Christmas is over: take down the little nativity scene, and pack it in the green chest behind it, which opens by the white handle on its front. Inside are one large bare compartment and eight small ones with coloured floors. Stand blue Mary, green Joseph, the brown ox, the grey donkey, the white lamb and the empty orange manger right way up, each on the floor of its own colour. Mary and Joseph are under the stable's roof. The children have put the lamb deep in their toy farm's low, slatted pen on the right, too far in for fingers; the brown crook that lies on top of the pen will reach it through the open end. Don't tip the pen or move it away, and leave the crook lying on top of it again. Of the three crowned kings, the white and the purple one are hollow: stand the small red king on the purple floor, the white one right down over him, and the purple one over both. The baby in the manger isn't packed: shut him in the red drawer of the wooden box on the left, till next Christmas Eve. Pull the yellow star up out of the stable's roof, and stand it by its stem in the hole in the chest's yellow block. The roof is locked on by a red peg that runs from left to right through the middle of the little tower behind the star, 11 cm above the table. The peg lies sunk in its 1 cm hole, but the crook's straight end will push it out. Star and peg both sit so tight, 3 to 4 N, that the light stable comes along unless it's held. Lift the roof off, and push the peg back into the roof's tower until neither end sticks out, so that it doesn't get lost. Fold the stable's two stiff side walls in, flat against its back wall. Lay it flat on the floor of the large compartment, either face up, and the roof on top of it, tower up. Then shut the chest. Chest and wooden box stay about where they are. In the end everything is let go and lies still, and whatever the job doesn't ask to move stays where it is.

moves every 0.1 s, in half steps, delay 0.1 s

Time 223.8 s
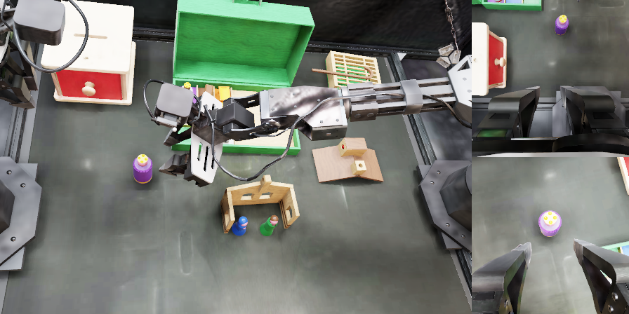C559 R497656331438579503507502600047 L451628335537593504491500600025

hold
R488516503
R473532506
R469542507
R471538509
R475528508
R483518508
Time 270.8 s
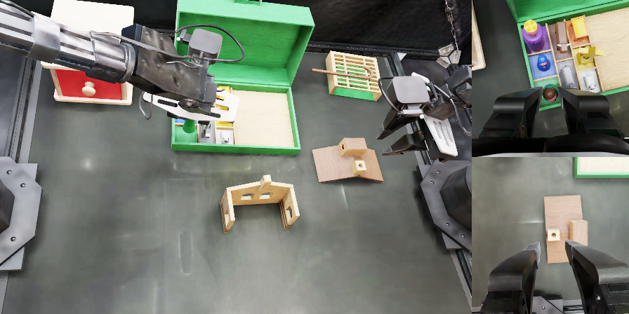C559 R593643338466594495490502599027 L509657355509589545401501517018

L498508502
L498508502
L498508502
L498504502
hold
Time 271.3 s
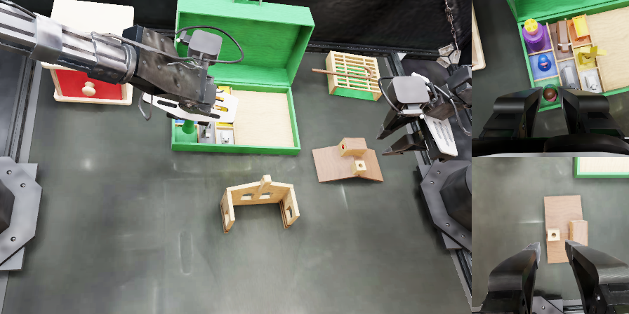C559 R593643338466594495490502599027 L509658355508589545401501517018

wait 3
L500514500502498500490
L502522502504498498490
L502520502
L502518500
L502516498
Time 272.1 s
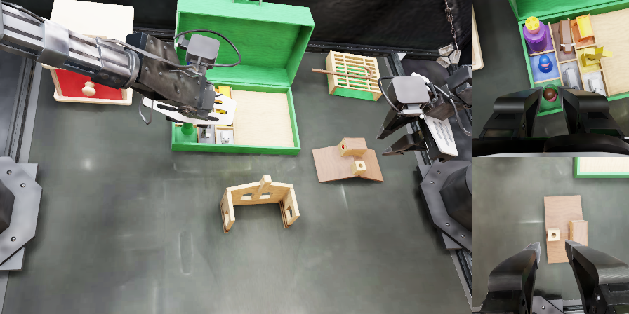C559 R593643338466594495490502599027 L509661356508588547401501515018

L502518498
L502516498
L500516498
L500514498
L500510498
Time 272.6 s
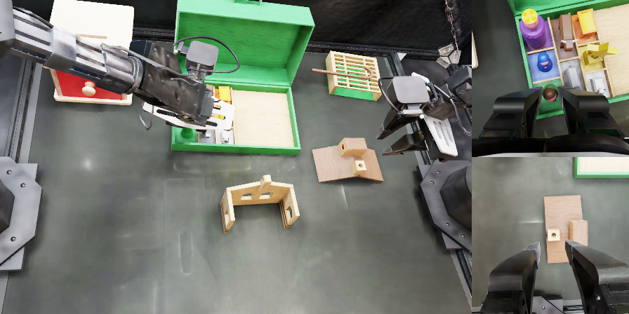C559 R593643338466594495490502599027 L509665356508588547401501515018

L502504498
hold
hold
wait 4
R490500497492508497500 L502500498500502500514
R480500498486516495500 L500500498500502500510
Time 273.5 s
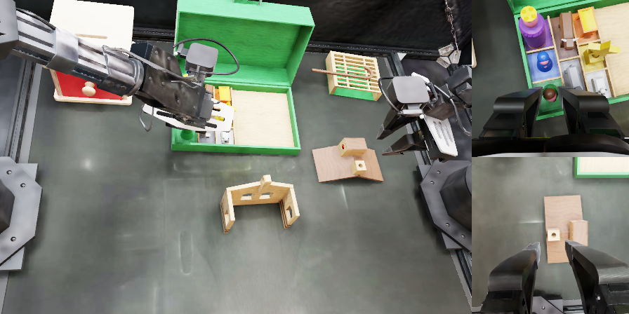C559 R593643338467594495490502599027 L509666356508588547401501516019

R470498497481524490500 L503472492500500498506
R464494499479528490500 L505440484503500494500
R470492499482522494500 L509436485503500492500
R468494501483522492500 L510432481503502492500
R462492498479528490500 L506428478
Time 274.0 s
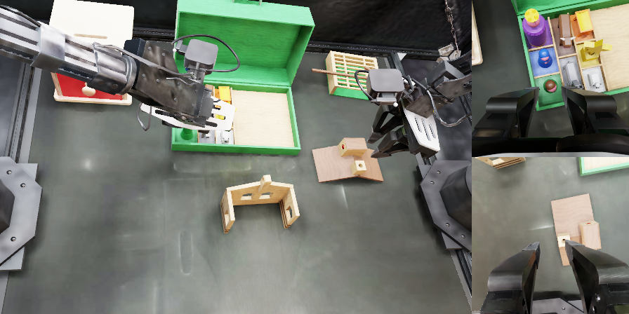C559 R588644337473595487506516599027 L508661353509588547401502515028

R456494498475532486500 L507442485
R454492498473532485500 L509464493
R456492498475530486500 L508492475506506501500
R458492498477530486500 L511506449514512505500
R468490499485520491500 L511508449512514505500
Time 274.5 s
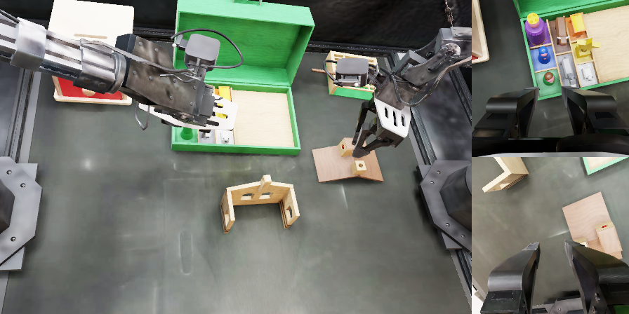C559 R580644336480595475532530590027 L509655349510587549401502517028

R470490499487518493500 L509510443516518505473
R468490499485520491500 L510508441520518502473
R470490499485520489500 L512508433520520500486
R468490501483522488500 L517506425520524498500
R466490499481524488500 L517506427522524496500
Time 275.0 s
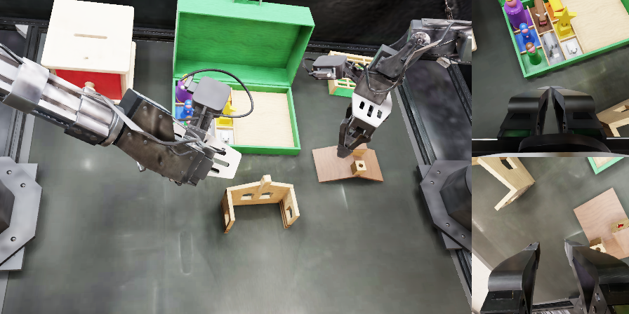C559 R574645335486593466548536580027 L512657334516580558405498530000

R468490501485520489500 L514506439520522496500
R466488501485520489500 L514506437521524494500
R462488498483522486500 L516506433519526490500
R470488499485518489500 L513504445517522492500
R468488499485520487500 L514504441517524490500
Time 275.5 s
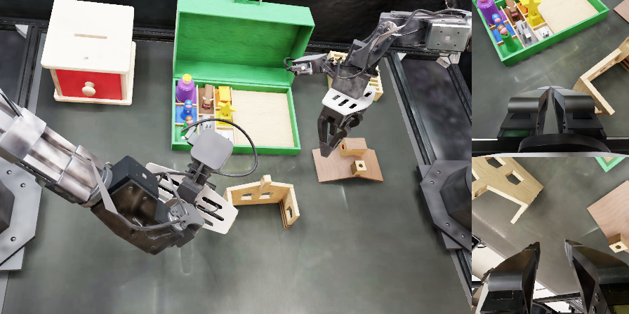C559 R567645334491590456565539565027 L516659319532570564411499546000

R462486498483522484500 L518506437515526485500
R470486499487516489500 L513504451513522491500
R468486499485518487500 L529508469509516495500
R460486498482522482500 L547514486507510495500
R454486496480524478500 L540508498505504494500
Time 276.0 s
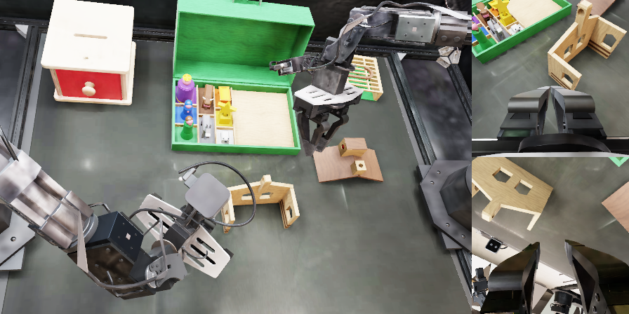C559 R561645333495585447579535550027 L520662307547562563420500560000

R452484496478524476500 L524498502
R452482496478524474500 L512492505
R452482498478522474500 L510492505
R452482496480520474500 L510492505
R452480496480520474500 L506494505
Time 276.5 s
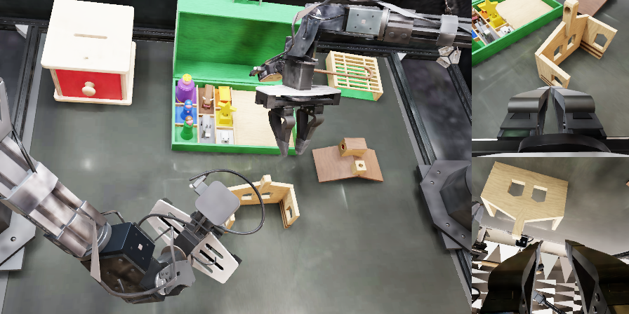C559 R551646331503575434594521528027 L523663307549561563421500561000

R452482494480520472500 L502496502
R456482494482516474500
R468480495487510485500
R483486492494506495500
R491490487
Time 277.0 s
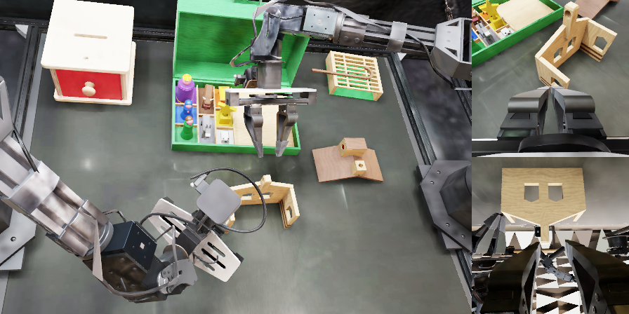C559 R542647330509565425599503514027 L524662307549560563421500561000

R495492487500502502500
R499494484
R502496480
R500496478498500500500
R500496478
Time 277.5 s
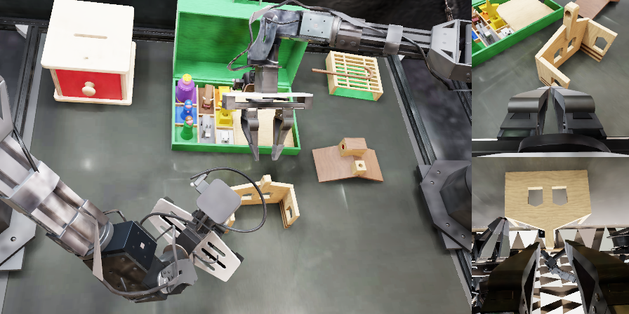C559 R541649329507565424599503512027 L524662307549560563420500561000

R502492482
R501486486
R501484490
R503484490
R503482490
R503482490
R503484492
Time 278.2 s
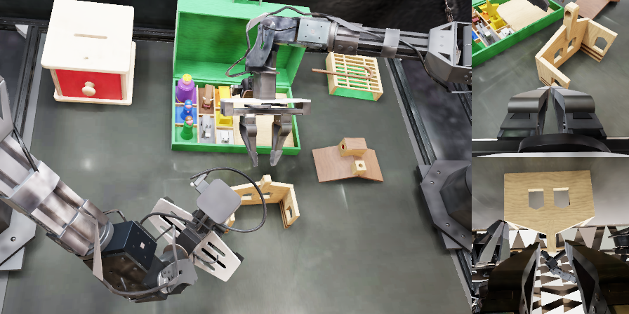C559 R541651327508564424599502512027 L524662307549560563420500561000

R500482496
R500484498
R500488498
R500492500
hold
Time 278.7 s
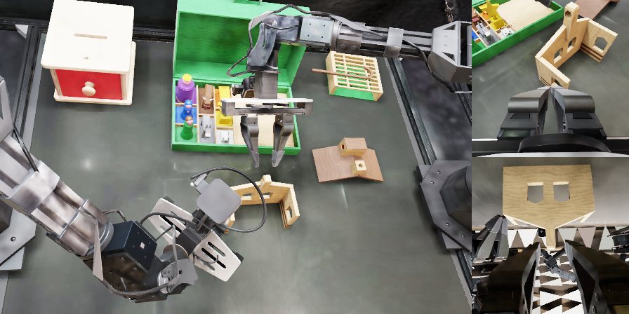C559 R541649326508564424599503512027 L524662307549560563420500561000

hold
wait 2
R500488500502500502500
R498474504501500506500
R499488492
R500512482500500502500
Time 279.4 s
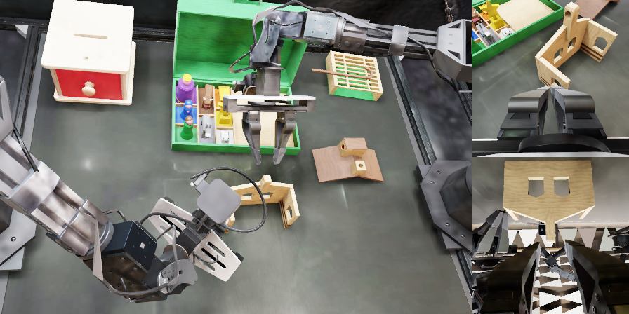C559 R541646326507565424599504512027 L524662307549560563420500561000

R500524476
R500524478
R502518480
R501516484
R501514486
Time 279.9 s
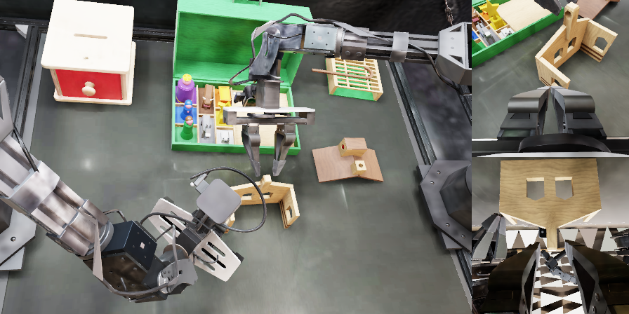C559 R542650322506565424599504511027 L524662307549560563420500561000

R499508490
R499504494
hold
hold
hold
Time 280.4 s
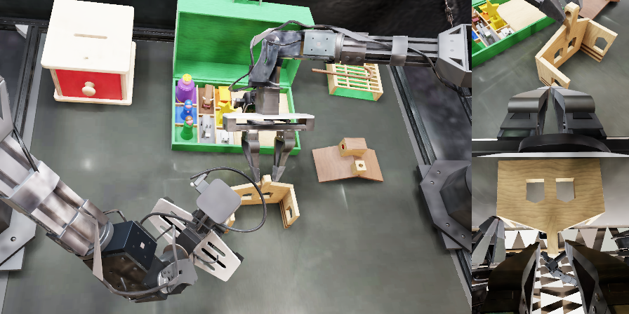C559 R542652320506565424599504511027 L524662307549560563420500561000

R500506498498498500500
R500512498
R502516500498500496500
R500516500
R502516500
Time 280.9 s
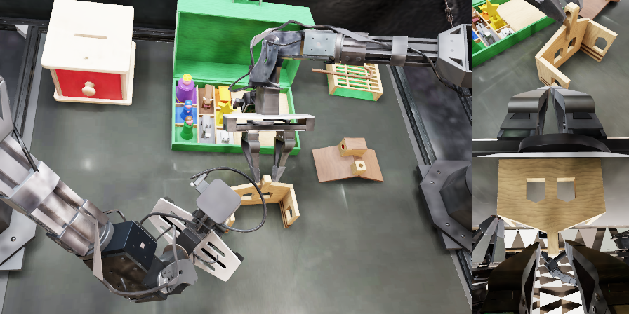C559 R542651320506564424599504512027 L524662307549560563420500561000

R500514500
R500516500
R500514500
R500514500
R500510500
R500508500
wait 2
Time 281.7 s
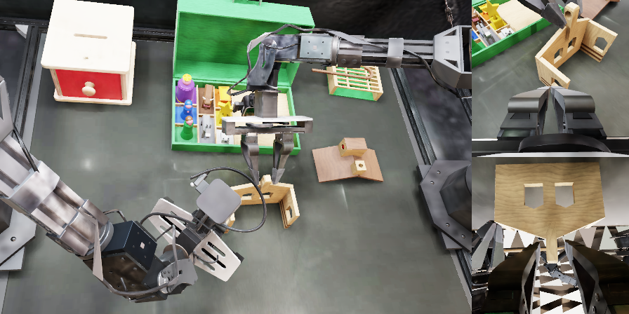C559 R542653320508564423599503512027 L524662307549560563420500561000

hold
hold
R500498500500500502473
R498500500500500500473
R500500500500500500487
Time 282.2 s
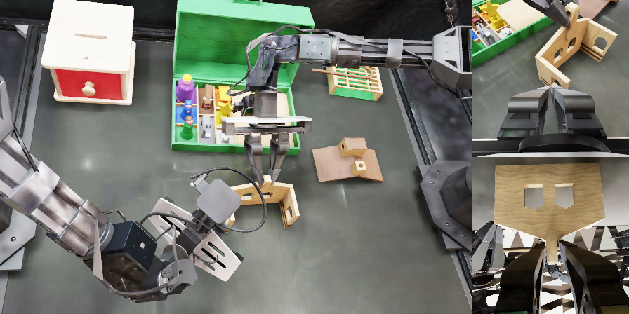C559 R542654320508564423599503512013 L524662307549560563420500561000

R500498502502500502489
R500500500500500500489
R502500500500500500489
L514500499500496500500
L528498497498494500500
L538500500500484502500
L540504504500478502500
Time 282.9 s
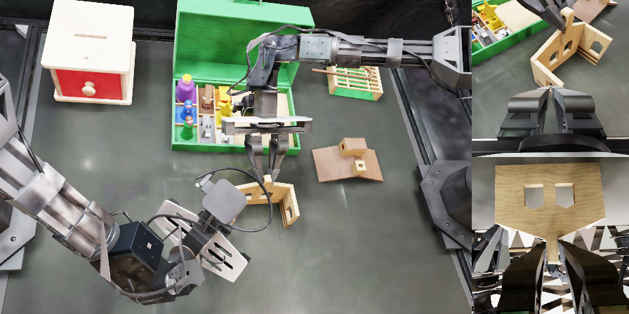C559 R542653320508564423599503512012 L527661307547560564419502558000

L539506512502474502500
L539506516502472502500
L536504521500472502500
L534504525500472502500
L529504533500470502500
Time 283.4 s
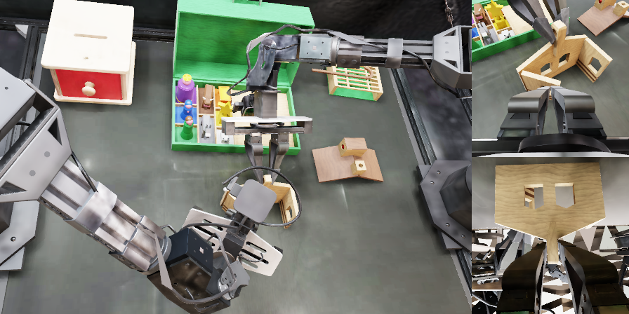C559 R542653320508564423599503512012 L535661309533561572409502541000

L525502536502470502500
L516502542500474500500
L512504541500478500500
L507502531502488502500
L504502518502494502500
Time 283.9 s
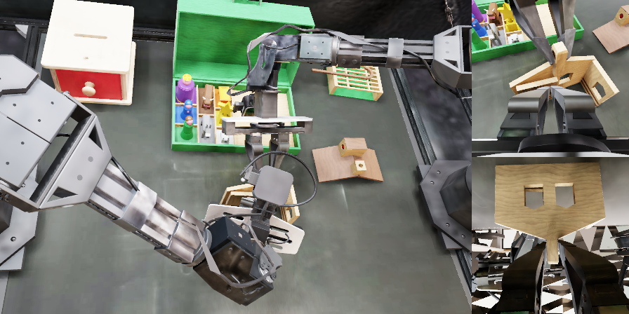C559 R542653320508564423599503512012 L539661316520561577403502524000

L503502510
L503502510
L503502508
L503502508
L501502510
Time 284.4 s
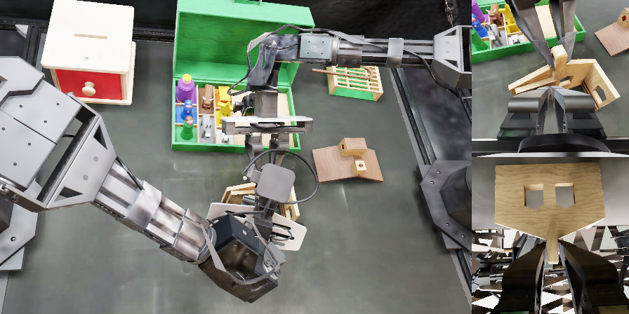C559 R542653320507564423599503512012 L539662317518561577402501522000

L501500508
L501500508
L501500508
L507488487
L517474465
L536460461500504498500
L548452458498512498500
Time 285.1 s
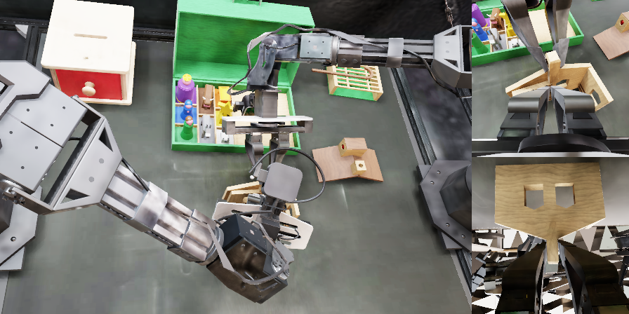C559 R542653320507564423599503512012 L542659317516560578402500520000

L560452461498516500500
L566454464498518498500
L573470475498512498500
L578484479496508498500
L580496485496504498500
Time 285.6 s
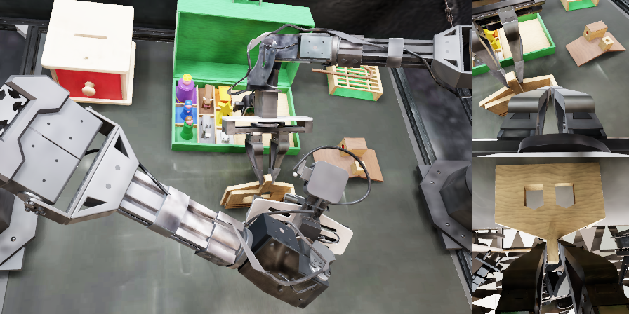C559 R542653320507564423599503512012 L555651314522560577404499528000

L582500487
L562520482
L542534482498504496500
L518548480498506496500
L506552476498506496500
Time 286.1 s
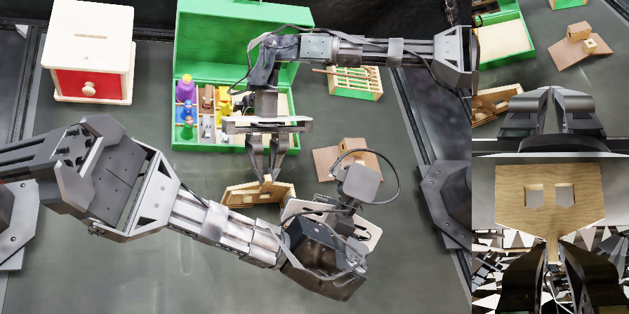C559 R542653320508564423599503512012 L568656317521560577404499527000

L500534474498506498500
L498518474
L485502470
L469500469
L461492464498498496500
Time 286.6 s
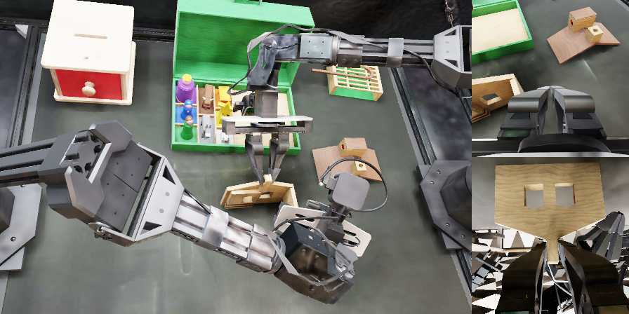C559 R542653320508564423599503512012 L566664317521560577404499528000

L462480456499496494500
L458480458498492496500
L458480456498492498500
L455480464496490498500
L455482468496488496500
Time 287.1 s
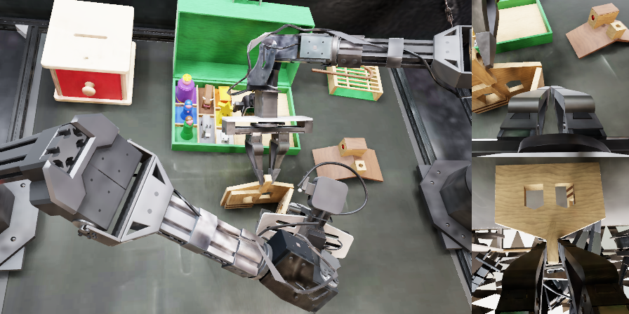C559 R542653320508564423599503512012 L558664316515560579402499520000

L456484478496486496500
L455484484498484496500
L458484494498484498500
L462484502498484498500
L471484513498486496500
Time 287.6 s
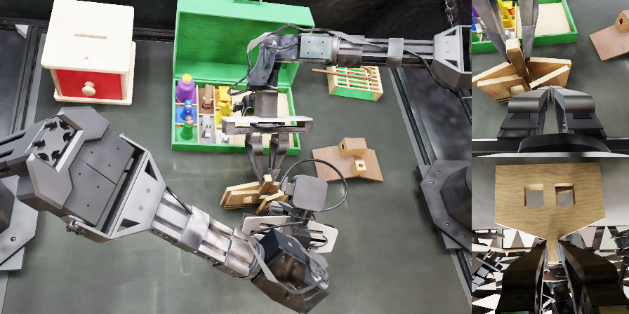C559 R542653320508564423599503512012 L550664316506560580400499508000

L474486524496488496500
L483486512496494498500
L489482505
L491482507
L493484507
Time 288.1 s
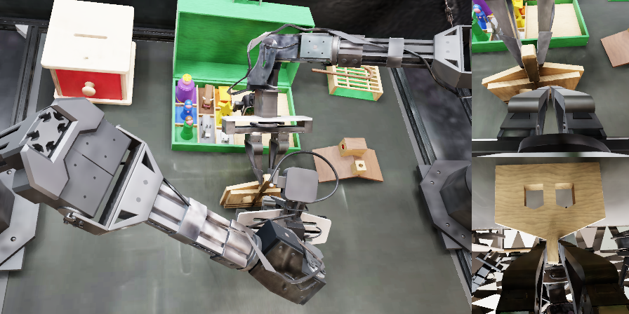C559 R542653320507564423599503512012 L547664318501560580400500502000

L493484505
L493484505
L495484508
L497492506
L500494504
L499496506
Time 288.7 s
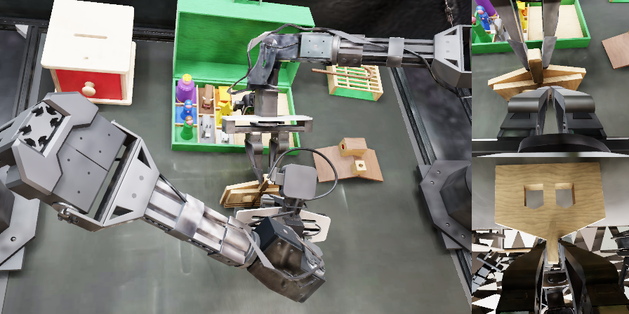C559 R542653320507564423599503512012 L546662318501561579400500501000

L494486483
L487472463
L483466444
L486470434
L489476427500506498500
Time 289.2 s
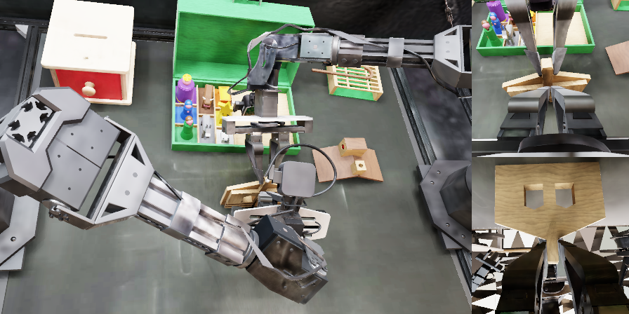C559 R542653320508564423599503512012 L543657317498560580400500497000

R497500506 L495484427498508498500
R497500510 L497488427496510500500
R497502510 L500490434496510498500
R497500510 L502492438496510498500
R497502510 L504494440496510498500
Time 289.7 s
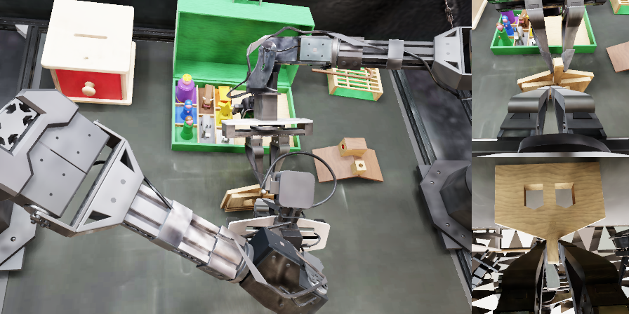C559 R542653319508564424599503513012 L540653312497559581400500496000

R497500508 L504496440496508498500
R498502504 L504494440496510498500
L502496440496510498500
L505498444496510498500
L505502450496510498500
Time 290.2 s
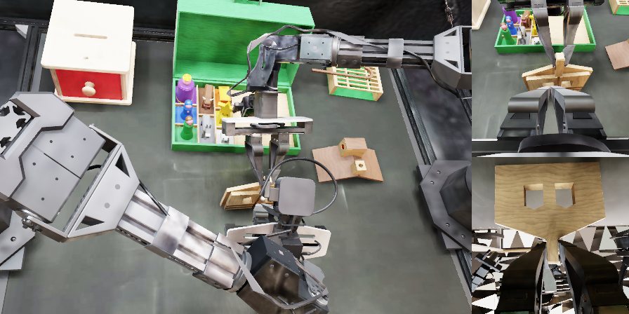C559 R542653320508564423599503512012 L539651309497559581400500496000

L506504454496508498500
L508502457496508498500
L506504456496510498500
L506506454496510500500
L505506464496508500500
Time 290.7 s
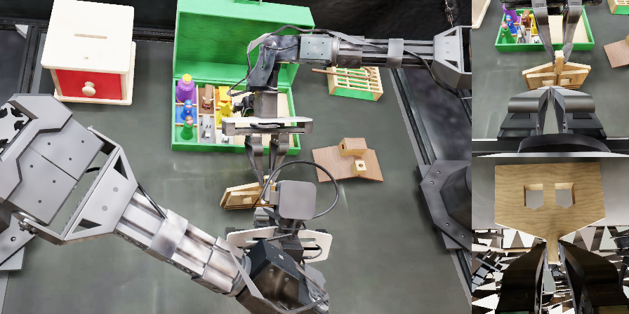C559 R542653320508564423599503512012 L540651306498559581400501497000

L504506480
L501506492
L502506500
L500504500
L500504500
L500506500
hold
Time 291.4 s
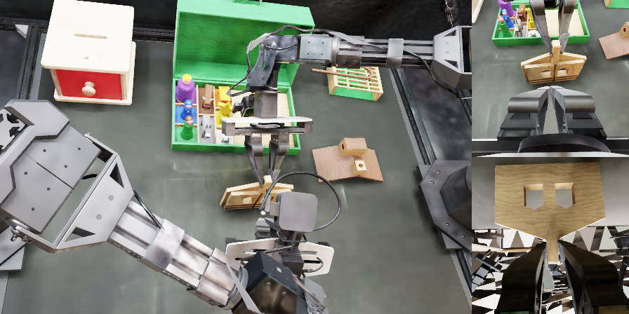C559 R542653320508564423599503512012 L540651303501561579400502500000

hold
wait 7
L492498503493504507500
L481496508488508517500
L468492515482512524500
L460486522475514528500
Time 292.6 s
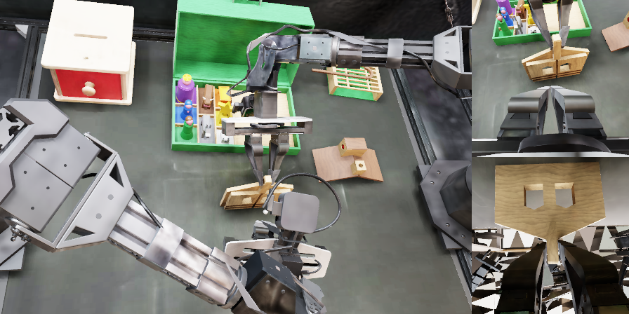C559 R542653320508564423599503512012 L539652302500564577400494505000

L454486524473516528500
L451486526471516527500
L452486522472518525500
L452488522470520523500
L450490523470522519500
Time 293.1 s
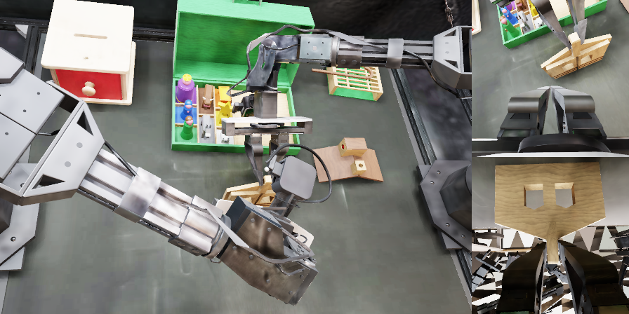C559 R542653320508564423599503512012 L529650306494577563406474523000

L450490523470524517500
L448490523470526515500
L446490523470528515500
L446492523469528511500
L446494523471528507500
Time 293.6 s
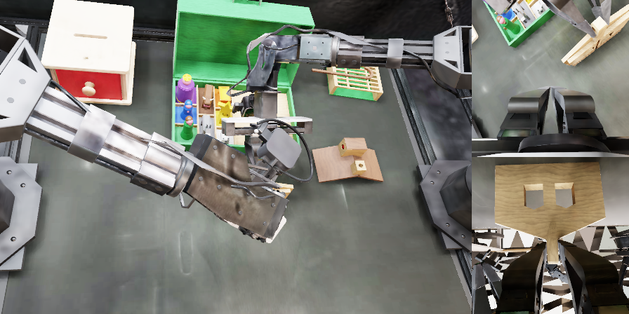C559 R542653320508564423599503512012 L519648311494589545419469549000

L446494523471530505500
L446494523472532501500
L443494525474532498500
L444496523474532496500
L442496523476534494500
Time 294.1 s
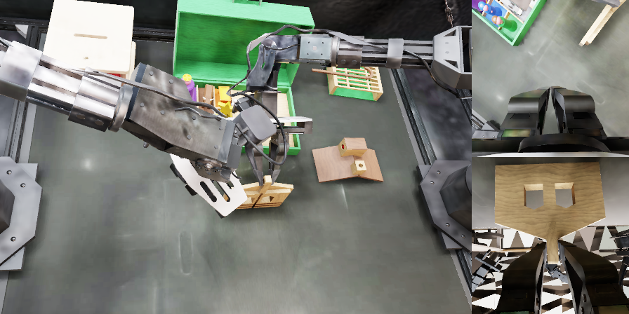C559 R542653320508564423599503512012 L507645316501596527437480575000

L442498523479534490500
L442498521483534486500
L442500523485534485500
R500474500 L442498523488534481500
R502448500 L442500523490532479500
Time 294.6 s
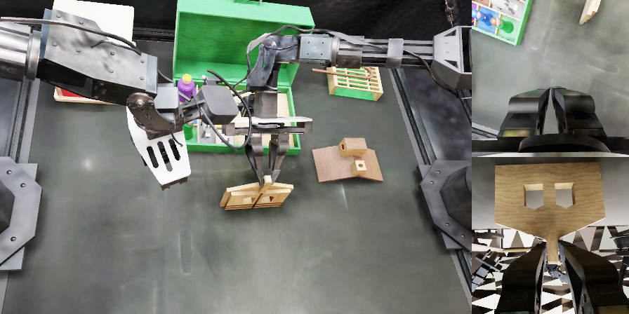C559 R542653320508564423599503512012 L495642322516598512462495592000

R506434499501498516490 L444500521494532477500
R511426495499494530490 L444502521498532476500
R514438495500492540490 L450504517500526478500
R518454500500492542490 L457504514502520480500
R519470510502494544490 L475508506499510490500
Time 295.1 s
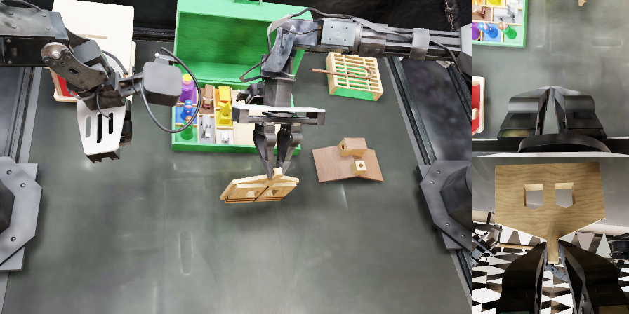C559 R543643319501564423597519517012 L482640328535593505489499599000

R518480518502494544490 L492512499
R518486524504494545490 L500512496
R518488526506494543490 L500514496
R518494526510494541490 L500514496
R516494526512494543490 L500512496
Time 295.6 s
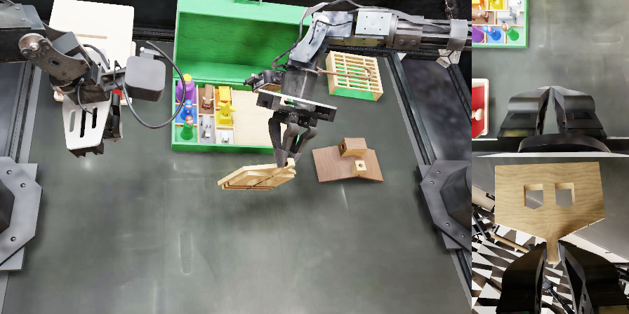C559 R546641323484564425584549524012 L480639328539592505492498600000

R516496526512494541490 L500510496
R518496528514494541490 L500508498
R517500530516494540490 L500504500
R517502532518496540490
R517504534521496538490
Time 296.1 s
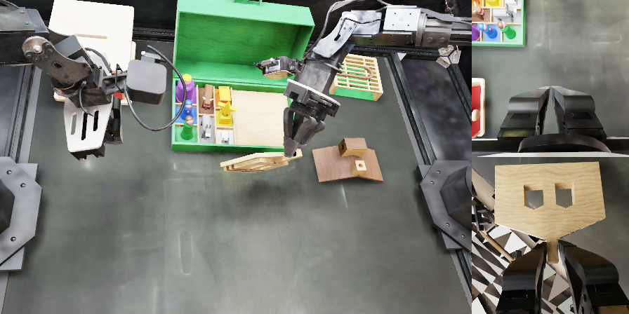C559 R549642328468565430563569536012 L480641328538592503491500600000

R517504534523494536490
R519508534525494534490
R519510534527494535490
R519510534529494533490
R517512536529494531490
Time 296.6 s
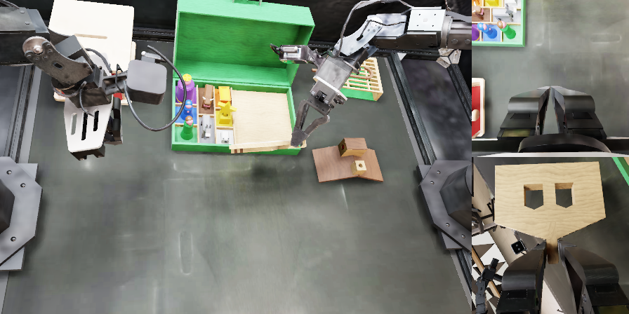C559 R552644336454566440539575553012 L480641328538592503491500600000

R519514536532494527490
R519518538532494525490
R518518540534494525490
R520522540536494523490
R520522540536492519490
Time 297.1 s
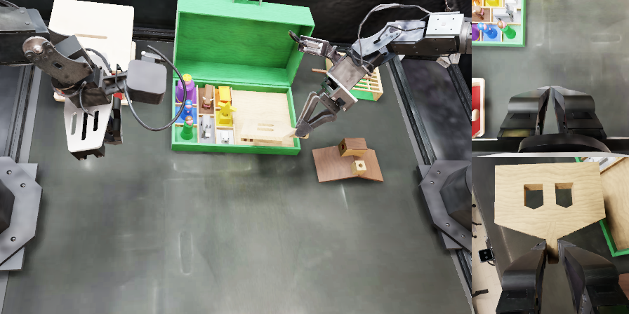C559 R555647344443568454519566573012 L480641328538592503491500600000

R518522542539492518490
R520526542539492514490
R520526544539492512490
R522528544539492510490
R522532546539492508490
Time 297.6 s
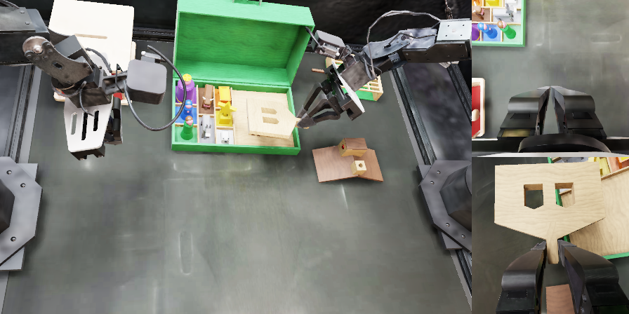C559 R558652353437572471505542591012 L480641328538592503491500600000

R521540550540490504490
R521544552540490502490
R517552552534492499490
R512556547524496496490
R511556537516498496490
